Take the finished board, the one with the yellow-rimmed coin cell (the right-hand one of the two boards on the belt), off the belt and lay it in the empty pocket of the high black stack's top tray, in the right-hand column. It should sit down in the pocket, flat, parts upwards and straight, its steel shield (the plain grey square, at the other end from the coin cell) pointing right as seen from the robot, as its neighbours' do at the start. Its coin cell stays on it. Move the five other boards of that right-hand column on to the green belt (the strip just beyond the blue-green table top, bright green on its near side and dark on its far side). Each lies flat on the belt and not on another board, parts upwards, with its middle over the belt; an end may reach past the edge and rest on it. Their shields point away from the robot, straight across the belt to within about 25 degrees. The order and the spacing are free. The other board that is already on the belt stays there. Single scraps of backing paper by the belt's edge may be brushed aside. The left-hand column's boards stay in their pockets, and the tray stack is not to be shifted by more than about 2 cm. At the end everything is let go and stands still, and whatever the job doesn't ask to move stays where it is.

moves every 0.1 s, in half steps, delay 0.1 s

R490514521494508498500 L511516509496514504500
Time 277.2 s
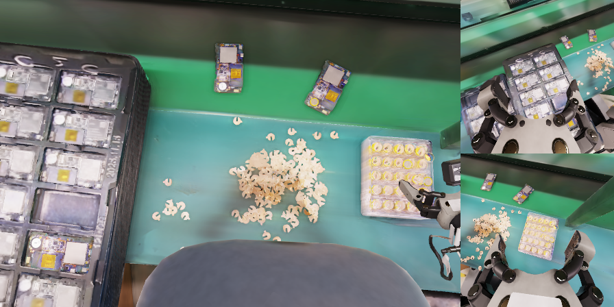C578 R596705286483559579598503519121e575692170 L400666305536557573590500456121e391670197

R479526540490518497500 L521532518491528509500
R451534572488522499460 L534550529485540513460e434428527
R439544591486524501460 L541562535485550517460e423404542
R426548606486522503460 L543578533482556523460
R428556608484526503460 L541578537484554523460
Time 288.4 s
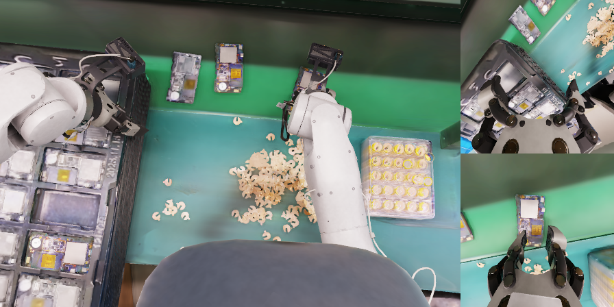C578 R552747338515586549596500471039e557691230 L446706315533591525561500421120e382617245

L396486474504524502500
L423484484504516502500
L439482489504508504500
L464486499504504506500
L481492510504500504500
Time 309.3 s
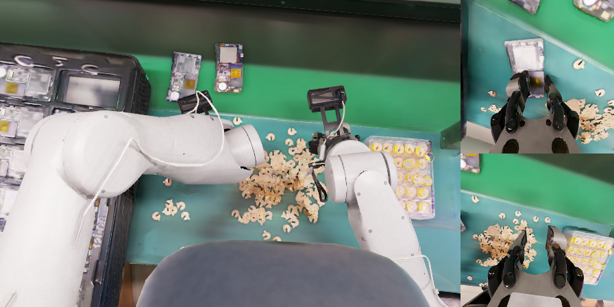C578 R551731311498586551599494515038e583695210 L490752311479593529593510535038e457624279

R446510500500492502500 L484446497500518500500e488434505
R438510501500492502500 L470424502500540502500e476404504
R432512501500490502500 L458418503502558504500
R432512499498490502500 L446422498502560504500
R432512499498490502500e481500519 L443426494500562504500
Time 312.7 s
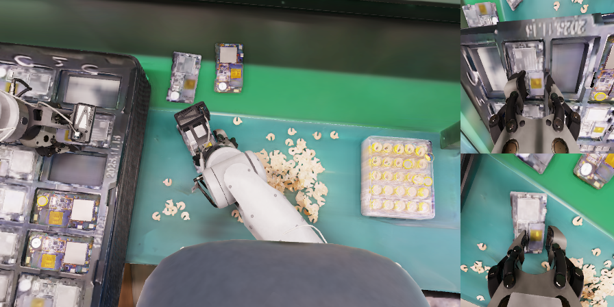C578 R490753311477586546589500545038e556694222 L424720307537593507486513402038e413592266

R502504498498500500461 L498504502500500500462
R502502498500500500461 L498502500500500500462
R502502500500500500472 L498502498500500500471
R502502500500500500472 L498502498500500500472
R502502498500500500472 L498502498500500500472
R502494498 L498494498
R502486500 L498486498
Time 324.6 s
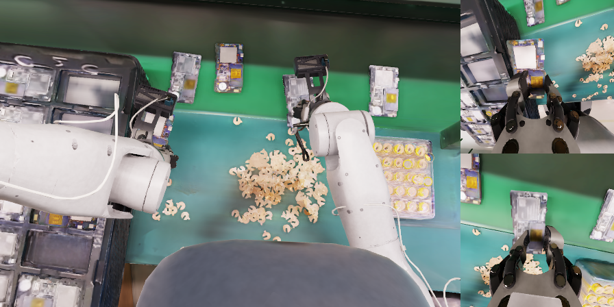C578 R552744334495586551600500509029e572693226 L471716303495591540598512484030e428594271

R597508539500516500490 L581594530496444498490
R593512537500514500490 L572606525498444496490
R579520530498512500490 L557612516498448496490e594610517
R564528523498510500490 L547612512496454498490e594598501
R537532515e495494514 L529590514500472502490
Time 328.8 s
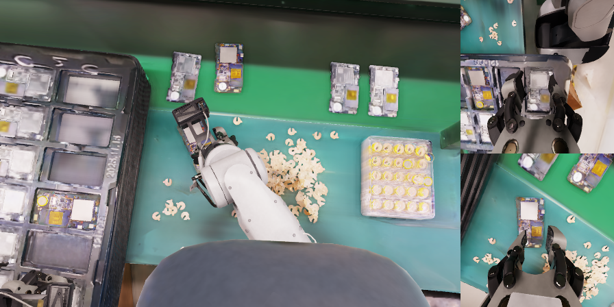C578 R490745311477586546589500545038e550695217 L427713229551586502493507400047e401583252

hold
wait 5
R500516500 L498516498
R500532500 L496532494500502502500
R502540496 L498534494
R502534496 L500528498
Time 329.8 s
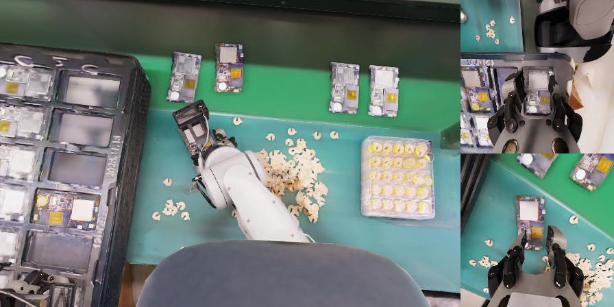C578 R490749310477585547590500545038e550695217 L427718228550587502492507401047e398587252

R502524498 L500518498
R502516498 L502510498
R500510498e511500507 L502506498
R500508498e513500509 L500506498
R504504504500498498461 L500504498498502498460
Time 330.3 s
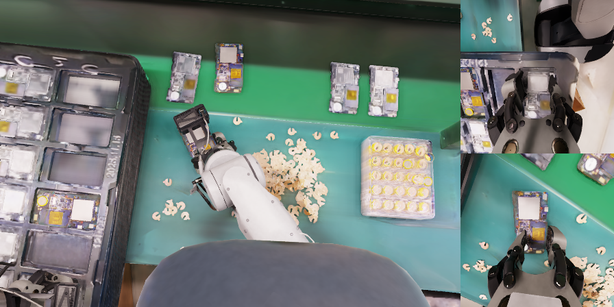C578 R489753310477586546590501545038e551695217 L427721228550587502492507401047e395590252

R504502504500498500461 L500502498498502498460
R500500500500500500472 L500500500500500500461
R500500500500500500472 L500500500500500500461
R500500500500500500472 L502502500500500500461
hold
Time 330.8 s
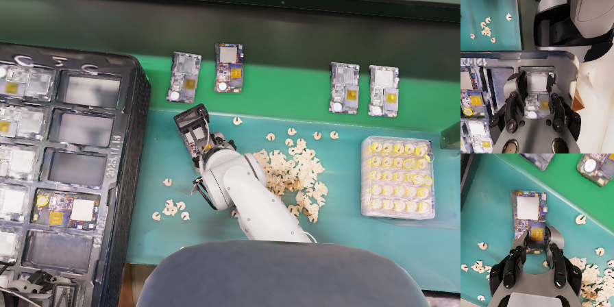C578 R489753310477586546589500545029e551695218 L426721228550587501491507401040e396590252

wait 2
R502502500 L504500500
R504504500 L506500500
R504502500 L506500500
R504502500 L506500500
R502496500 L506492500
R502488500 L506486500
R502472500 L502472500
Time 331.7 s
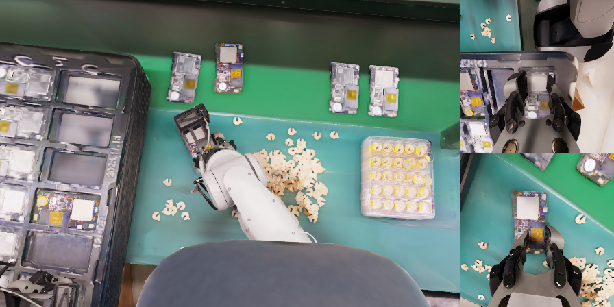C578 R490752310476586546589500545029e552695218 L427720228550586501491507401040e397589252

R502462502 L498462500
R500458502 L498460500
R500460502 L498462500
R500474504 L498478500
R502490506e507498512 L498492500
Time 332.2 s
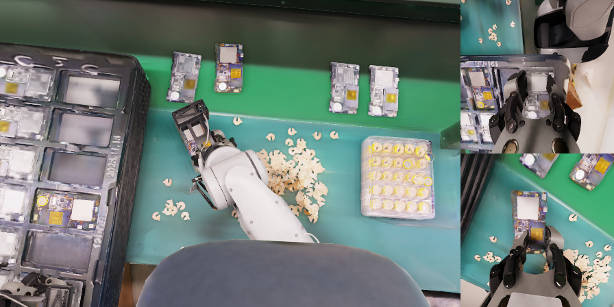C578 R490744310476586546589501545029e552695218 L427712228550586501491507401040e403582253

R502498504e507498510
R502498504
hold
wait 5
R515498509498504500490 L510498519500492498490
R527494516498508500490 L519496541500486498490
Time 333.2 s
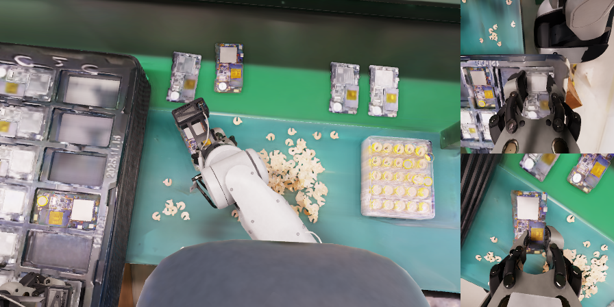C578 R490743310477586546590501544029e553695219 L427711229550586502494506400040e404580252

R540492527500512500490 L536494571500480500490
R546492531502514500490 L545492593500474500490
R557494536502514500490 L555490610502470500490
R563496537500512500490 L561488620502468500490
R569498541500514500490 L568486623504466498490e508488493
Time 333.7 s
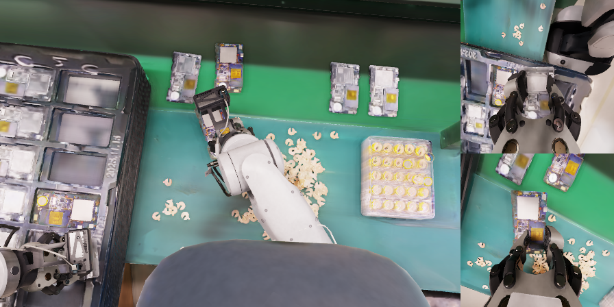C578 R503742318482586548594500534029e556694222 L438710253547587515522505403040e405576249

R571500543500514498490 L570486623504466498490e500500500
R573502542500514498490 L579492614500460500490
R571502543502516500490 L591494611502456498490
R571504543502516500490 L607500582500452496490
R573504542500516500490 L615508563500446496490
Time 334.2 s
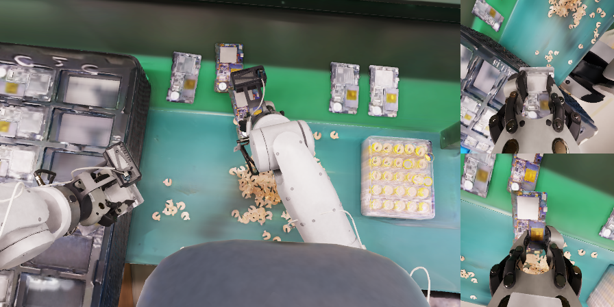C578 R521743328489586550598499522029e560693226 L457709283534587535561507421040e405583253

R576502544500518500490 L611522538498444496490
R576502546500518500490 L602532526496444494490
R578506546500518500490 L583546532496446494490e530630574
R580506548500518498490 L564554543498444494490
R573512542500516498490 L542564555498442494490
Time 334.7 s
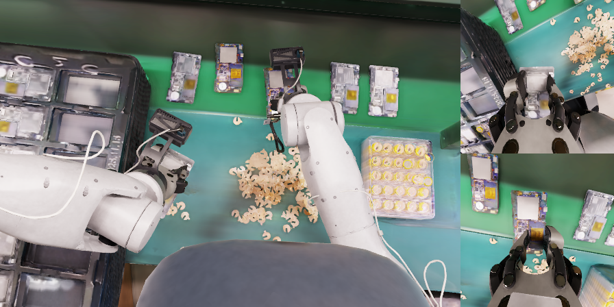C578 R542745340498586551600499505029e564690232 L477719297510587549595506470039e412611271

R567516541502516500490 L529572560496442496490e559596538
R550526528500512500490 L515576569496440496490e571576531
R536530519500508500490 L510574577500440498490
R517528511 L504582574500442498490
R506524504 L503590568498444498490
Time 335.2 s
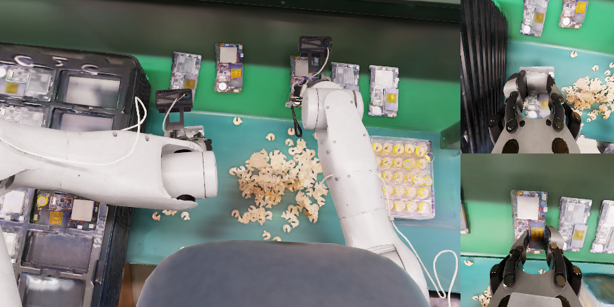C578 R552751346503586551600498498029e565688237 L479736313487588547598505519039e424631277

R500518502 L502580548500460498490e571550505
R498514500 L502568530500476498490e564528503
R498506500500502500514 L497548516500490502490
R498500500500502500511 L498534506
R494486500500498502509 L500518498500500500514
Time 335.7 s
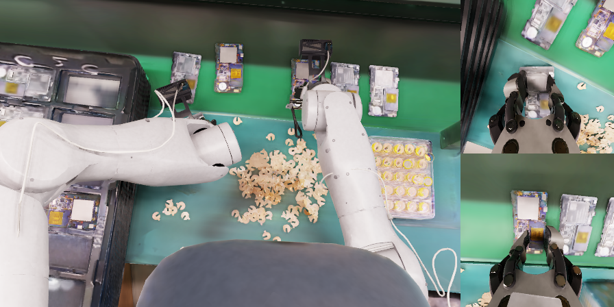C578 R552754346503586551600498497037e565688237 L480751321478588543592504539039e436641278

R490474497 L500506498500500500510e525478508
R475470490500496500500 L500474500500504498508e515446515
R462474479500492500500 L498440504500512502500
R443480468500488500500 L496406498500530500500
R433486463500486500500 L497386488500546496500
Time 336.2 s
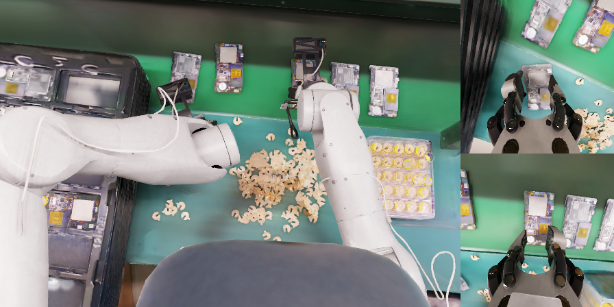C578 R543746342500586551600498504038e563689233 L480739319486588544597504523048e433624278

R419492458500484502500e473518466 L487374487500556496540e445350488
R414494454500482502500e471516464 L481374485500560498540e452342470
R406494447500480504500 L449376488500562502540
R403490445500480502500 L429380487500560500540
R399482438500478502500 L397408490500558500528
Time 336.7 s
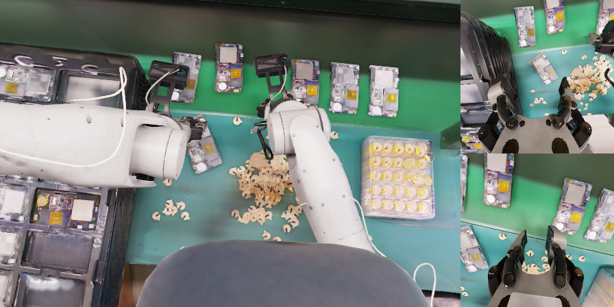C578 R524744331492586550598499518038e559693227 L473712314512589543596501471108e418597270

R395474434500474502500 L381436491500558500513e398434402
R390482430500472502500 L363470491498556504500e401472411
R388490430500472502500 L365484490498556502500
R403502437498476502500 L369496494498550502500
R416508450498482502500 L375502498500546502500
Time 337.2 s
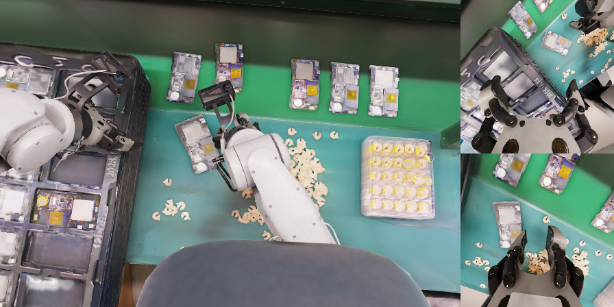C578 R496741314479586546591500542038e554694220 L440703310535590526561500421120e398585250

R447520468500490500500 L404500499500534502500e458522469
R468528478500494500500 L428496500500518502500e466518473
R489522489 L466494503500508500500
R496508494 L488498503
R496502498
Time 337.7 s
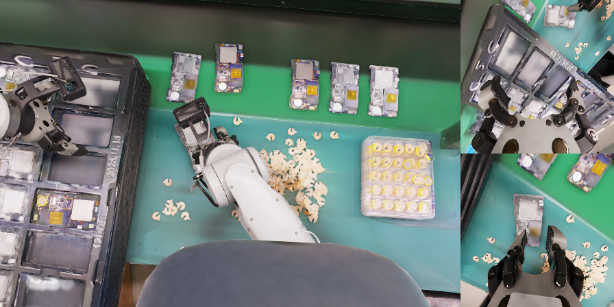C578 R490744311477586546589500545038e551695218 L428703310537590522550500414120e392587245

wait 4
R496516498502498502500
R494532500506498504500
R498540496
R502538494
R500524498
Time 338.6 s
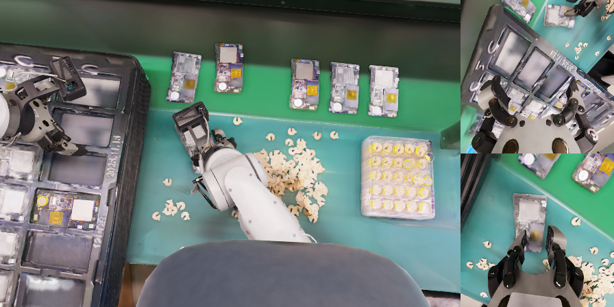C578 R489751311475584548589500546038e551695217 L429703310537590521550500413120e392587245

R500516498
R500508500
R500504500
R500502500500500502461
R500500500500500502461
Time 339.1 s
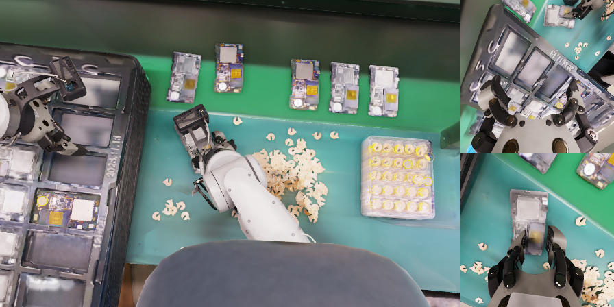C578 R489753311475584548589500546029e551695217 L429703310537590521550500413120e392587245

R502502500500502500472
R502502500500502500472
R502502498500500500472
R500492498
R500484500
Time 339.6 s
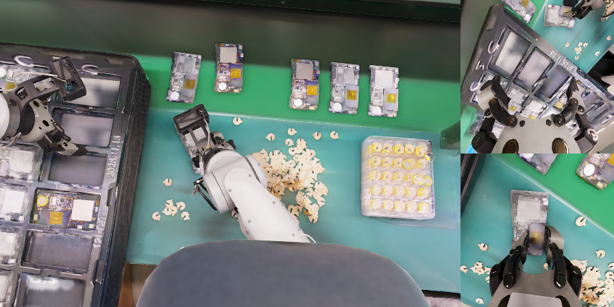C578 R489753310475584548589501546029e552695217 L429703310537590521550500413120e392587245

R500470502e511500509
R500458504e511500509
R499454508
R499454508
R498470506
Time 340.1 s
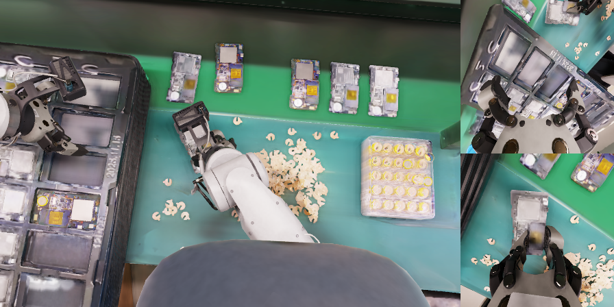C578 R489744310475584547589501546029e553695218 L429703310537590521550500413120e392587245

R498486506
R498496502
R500496502
R500496504
R498496504
R498496502
R498496502
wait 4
R520498521500508500490
R541494539500516500490
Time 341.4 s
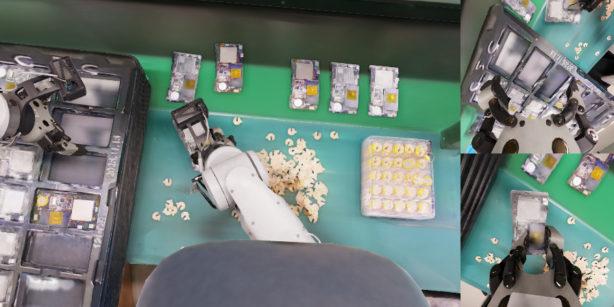C578 R490743312476584549590500544029e553694220 L429703310537590521550500413120e392587245

R571496567498526500490
R587498584498532500490
R598504595498536500490
R600508599500536500490
R600516595498536500490
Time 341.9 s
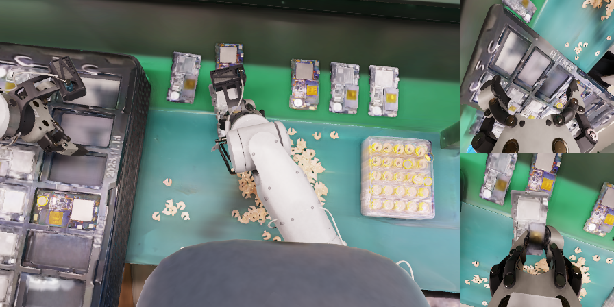C578 R512743333490584553599501517029e553691229 L429703310537590521550500413120e392587245

R593522591498536500490
R567534567498526500490
R546546545498516500490
R521544518498508500490
R508534503
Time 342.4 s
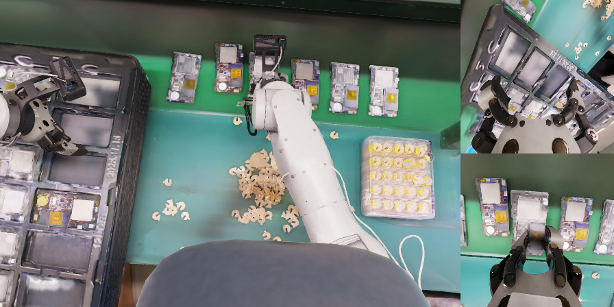C578 R528751348501584554600500497029e552684240 L429703310537590521550500413120e392587245

R498518498498500500514
R500508498498500500512
R500500500500500502509
hold
R502504498
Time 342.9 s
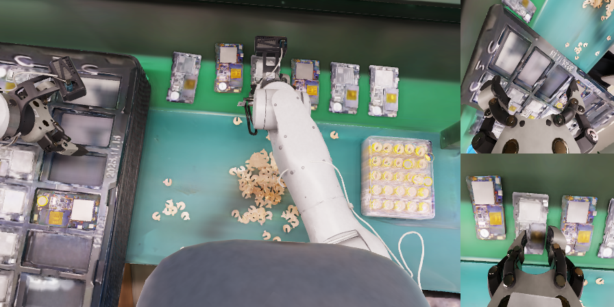C578 R527753348501584554600501497038e551683241 L429703310537590521550500413120e392587245

R502506496
R502506496
R501480492
R503454490
R502422478502500500540
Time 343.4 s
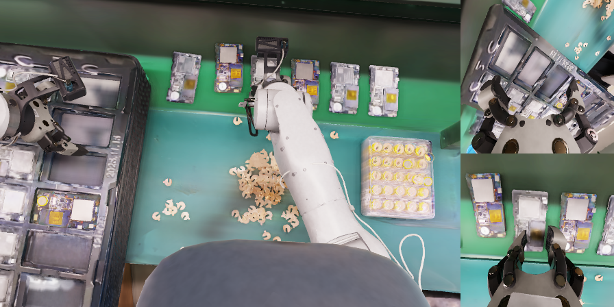C578 R527749347501585553600501497038e553685239 L429703310537590521550500413120e392587245

R503408462502500500540
R503408456504500500540e538524469
R504414454502500500540e536518475
R505434463502498498538
R502448474504498500524
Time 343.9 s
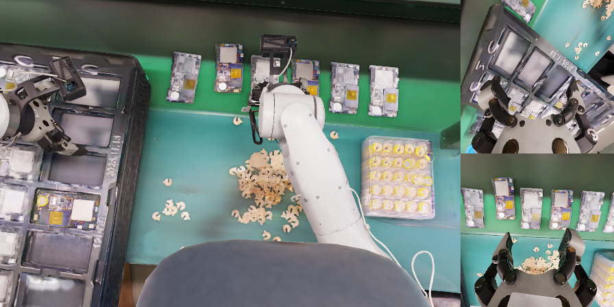C578 R529728336501585553600501496111e559690233 L429703310537590521550500413120e392587245

R501474484502500500509
R500490494
hold
hold
hold
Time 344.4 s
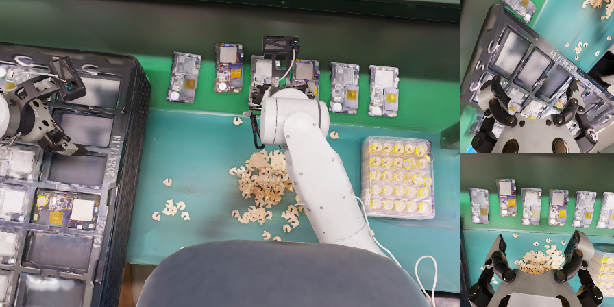C578 R529725334501584553600501496119e560690232 L429703310537590521550500413120e392587245

hold
hold
hold
hold
hold
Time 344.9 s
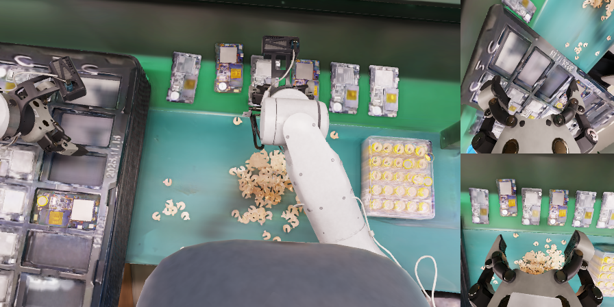C578 R529725334501584554600501496119e560691232 L429703310537590521550500413120e392587245

hold
hold
hold
hold
hold
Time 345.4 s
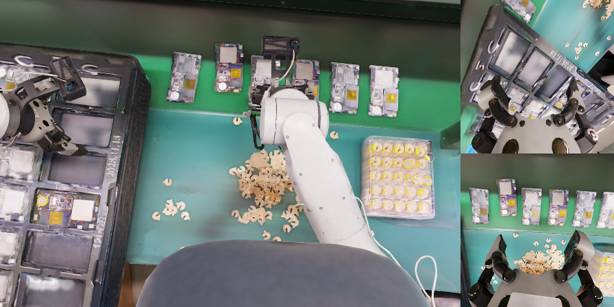C578 R529725334501584554600501496119e560691232 L429703310537590521550500413120e392587245

done
